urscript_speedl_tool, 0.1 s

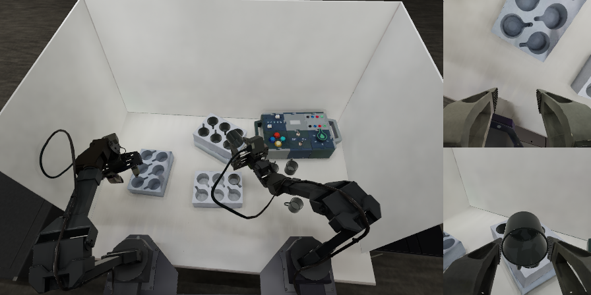R 47 780 504, -47 20 86, 88 9 46, 50. L -349 788 366, 1 100 1, 92 -1 39, 46. Camera 1030, -2 85 53, 100 2 0

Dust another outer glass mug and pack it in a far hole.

speedl(in_tool([-0.244, -0.164, 0.057, 0.29, -1.60, -0.56]), a=5) # right
rq_move(118) # right
speedl(in_tool([0.000, 0.000, 0.000, 0.00, 0.00, 0.00]), a=5) # left
rq_move(81) # left
